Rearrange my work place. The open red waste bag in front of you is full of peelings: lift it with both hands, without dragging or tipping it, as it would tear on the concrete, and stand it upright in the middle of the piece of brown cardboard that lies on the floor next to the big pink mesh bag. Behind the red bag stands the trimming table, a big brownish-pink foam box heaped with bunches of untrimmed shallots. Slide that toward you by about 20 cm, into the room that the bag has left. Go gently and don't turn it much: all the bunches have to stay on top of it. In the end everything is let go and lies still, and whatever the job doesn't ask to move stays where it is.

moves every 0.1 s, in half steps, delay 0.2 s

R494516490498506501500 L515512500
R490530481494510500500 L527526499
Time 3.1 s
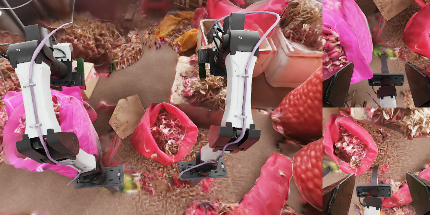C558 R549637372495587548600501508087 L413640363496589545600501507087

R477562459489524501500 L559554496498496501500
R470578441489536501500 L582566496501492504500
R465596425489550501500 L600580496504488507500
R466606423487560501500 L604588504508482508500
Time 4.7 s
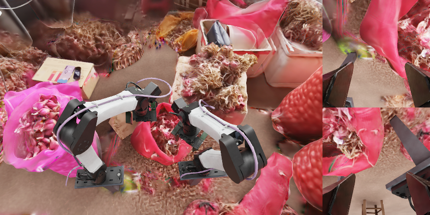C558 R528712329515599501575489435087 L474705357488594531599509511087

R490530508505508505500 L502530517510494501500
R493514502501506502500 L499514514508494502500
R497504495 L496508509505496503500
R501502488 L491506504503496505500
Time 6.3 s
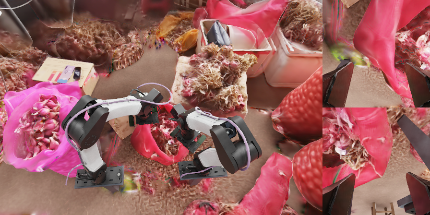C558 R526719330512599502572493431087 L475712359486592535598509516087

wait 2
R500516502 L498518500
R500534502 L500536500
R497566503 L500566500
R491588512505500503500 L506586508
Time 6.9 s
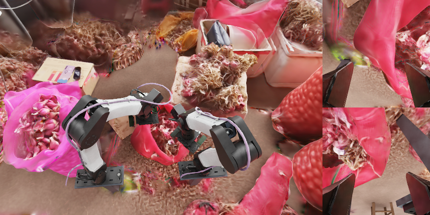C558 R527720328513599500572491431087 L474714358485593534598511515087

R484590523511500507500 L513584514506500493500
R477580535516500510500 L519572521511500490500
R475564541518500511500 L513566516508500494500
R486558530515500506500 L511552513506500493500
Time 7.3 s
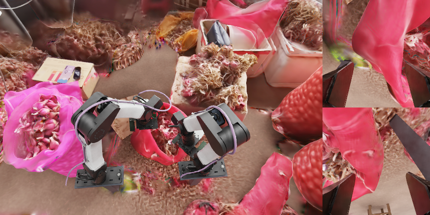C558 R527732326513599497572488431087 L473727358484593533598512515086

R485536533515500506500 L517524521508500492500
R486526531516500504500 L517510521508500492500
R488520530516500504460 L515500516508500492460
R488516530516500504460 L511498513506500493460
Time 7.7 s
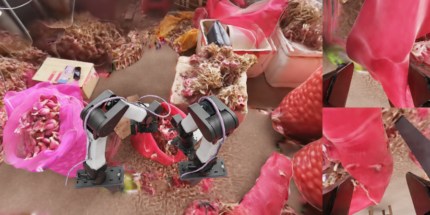C558 R527738326513599496572487431087 L473734358483593532598512515086

R497514522512502501460 L508498510505500495460
R507514512507502496460 L500498506502500499460
R507514512507502496460 L500498506502500499460
R507512512507502496460 L499498506502500499460
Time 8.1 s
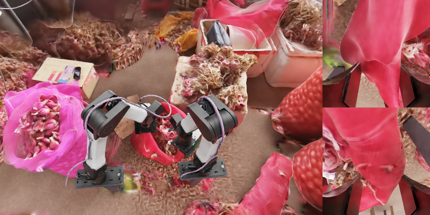C558 R525738328509600500573493432059 L475734358486593534598510516058

R507512512507502496490 L499498506
R507514512507502496490 L499498506
R508512510507502496490 L499498506
R508512510505502495490 L499498504
R508512508505502495490 L499498504
R508512508505502495490 L499498504
R508512510505502495490 L499498504
R508512510507502496490 L499498504
R508512510507502496490 L499498504
R503494505502500499490 L502482509
R498474500500500502490 L507464512505500497490
R489452501 L501442513507500498490
R485432502 L498418516509500496490
R486436505 L488420507504498499460
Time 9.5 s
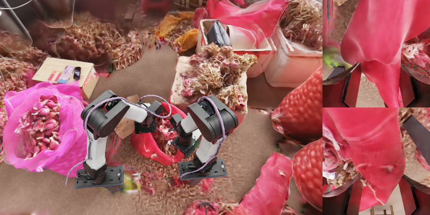C558 R524735327508600500573494432059 L475732358486593534598509515056

R488448507501504496490 L480432497500498502460
R493468504499504496490 L486454497498500501460
R499480504499506496490 L493464496498500500460
R502484507501504496490 L498468501
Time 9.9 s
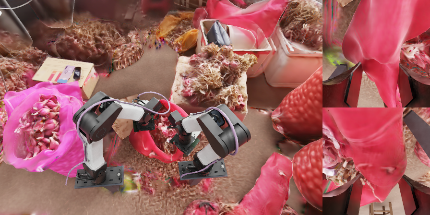C558 R522729327507600500574495433059 L473727358485593534598510516054

R503486511503504495490 L499468504
R503486511503504495490 L500466506
R503486511503504495490 L500466506
R505490512505504495490 L500470506
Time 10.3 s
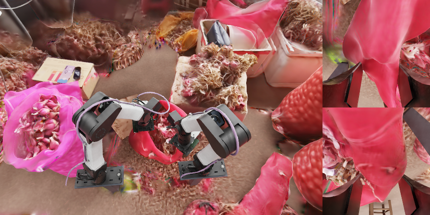C558 R521729326507600498574494433059 L473727357485593533598510516054

R508494510503506495490 L505476505
R509500506503506495490 L507482504
R511502505501506494490 L510488502
R511504505501506494490 L510490502
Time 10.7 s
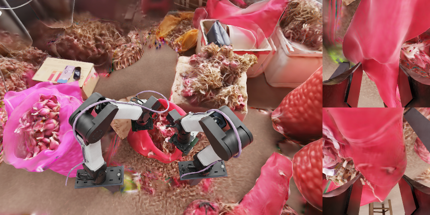C558 R520727327506600499575495434059 L472724358485593534598510517054

R511504505501506494490 L510492502
R511504505501506494490 L509494504
R510504502501504494490 L510496502
R510504502501504494490 L508498502
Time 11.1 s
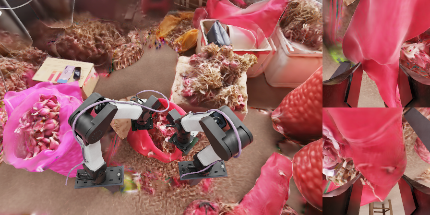C558 R521727328506600500575495434058 L472723358485593534598510516054

R506504501501502496460 L501502504
R500502498500496500460 L490508506503496505490
R499502496498494501460 L487510503502496507490
R499502496498494501460 L487510503502496507490
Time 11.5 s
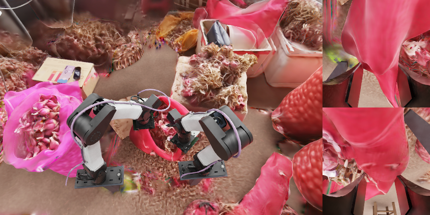C558 R522727329509600501571494430047 L475721358489594534599507513053

R499502496498496501460 L487510503502496507490
R499502496 L487510503503496505490
R500500494 L487510503503496505490
R501500494 L489510503503496505490
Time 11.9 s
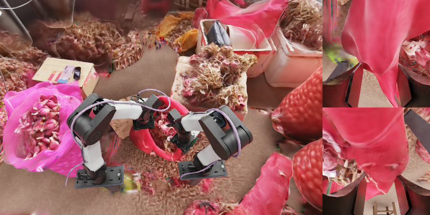C558 R522727329509600501571494430046 L474721358489594534599507514052

R500500494 L487510503503496505490
R500500494 L487510503503496505490
R500502494496496501490 L487514503500496506490
R498506493493496502490 L485518502496496507490
R494510490486496505490 L481526501491496510490
R491514487482494508490 L480534499485496511490
R487518486477494509490 L476542498479496511490
R484518483474494512490 L470546495474496512490
R483522479476494513490 L469550490474496512490
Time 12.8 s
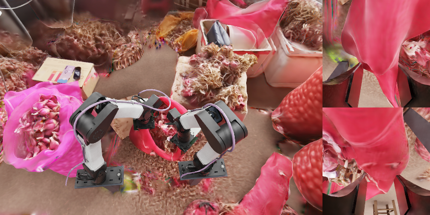C558 R521730329509599495571490430045 L474724358487594530599509514052

R483522477476494513490 L470550486474498512490
R487522478481494512490 L471550482479498511490
R488522481485494511490 L473550483481498510490
R492520483491494510490 L474546481485498509490
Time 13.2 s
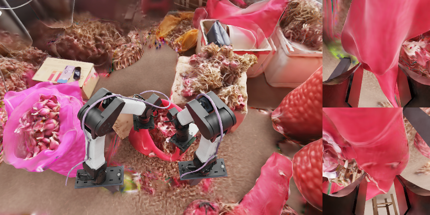C558 R520734329507599486571485431044 L473730359485596522598513513052

R495518486494494507490 L476546482487498509490
R495512488496494507490 L478540482488498507490
R495512486496494507490 L476540482488498507490
R495512486496494507540 L476540480488498507535
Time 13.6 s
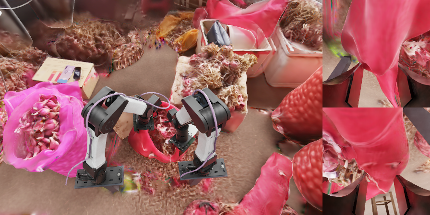C558 R519736329506599484571485432044 L473732358484597520598514513052

R495512486496494507540 L476540480488498507535
R493512486496494507539 L476540480488498507530
R478504490499492514507 L488540472488502507500
R477502492498492516500 L494540467488504507500
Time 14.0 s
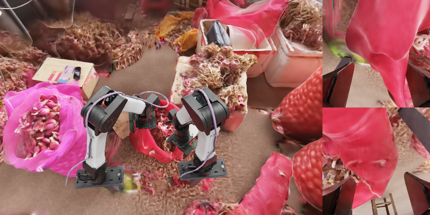C558 R522737328510598484570481431084 L470732360483597520598514516086

R476502496499494514500 L495534472488504505500
R476500496499494514500 L497522481493502502500
R478500497497496512500 L498514485
R478478497497496514500 L502492492500502500500
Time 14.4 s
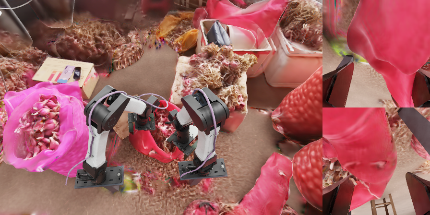C558 R522737328509598484571482432086 L469736358480597516597517515086

R478454498495498513500 L506474500
R478422505497492512500 L508462500
R481392512499488510500 L508450500
R493390521510468509500 L512434501
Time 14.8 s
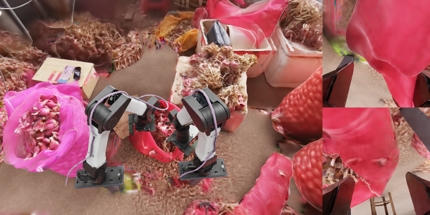C558 R520734328506599485572485432087 L469736356480597515597518513086

R506398518515450506500 L515420500
R523428522520434501500 L515414498504496499500
R531450539527426499500 L514414493504494499500
R537462557533422500500 L514414485506484500500
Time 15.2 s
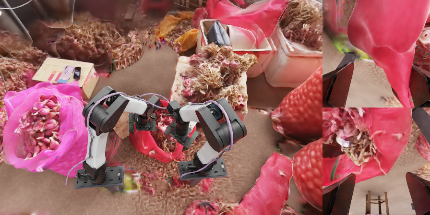C558 R518720335500600498586499450087 L471728356480597516598518512086

R535464573541420502500 L514414477508476500500
R531468590548418506500 L516424469512468501500
R525472599551416509500 L516434463512464501500
R524480603551416509500 L517450459512462501500
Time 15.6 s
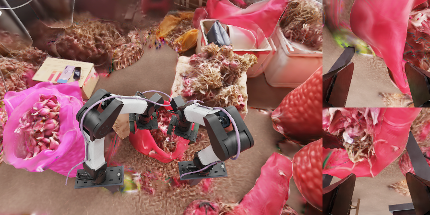C558 R523718342497599511598505479087 L474721352479596516597518518086

R519486604551414509500 L517462457512460501500
R510486606553414511500 L515472458512462501500
R505486604552414513500 L510478459510466501500
R501488593547424512500 L504482466510470502500
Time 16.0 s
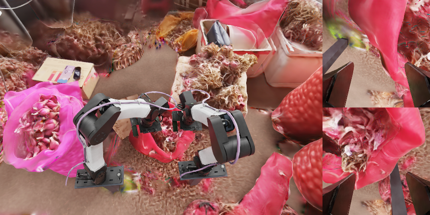C558 R529718356486595529597509521087 L479717345476596518593517533086

R497486584542432513500 L502482469508472502500
R491484568536446511500 L500480477508476502500
R489480559532456510500 L494482482506480501500
R486478546527470509500 L491482487506486501500
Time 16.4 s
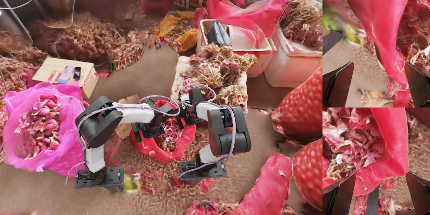C558 R532719364474590534588508546087 L481718341475595518590516541086

R488478538521480507500 L487480493503490503500
R488478530517488506500 L489478495503492503500
R491480527513492505500 L488478497504494501500
R492480525511496507500 L490478498504494501500
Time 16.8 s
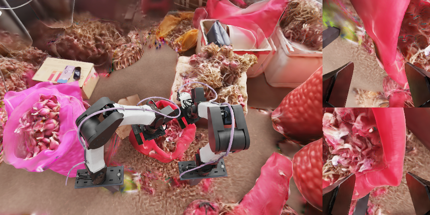C558 R531719366469588537583506556087 L481718339474595518588516545086

R492482525511496507500 L492480498
R494482523511498505500 L493488496
R495484521509498504500 L495496497
R496486517508498502500
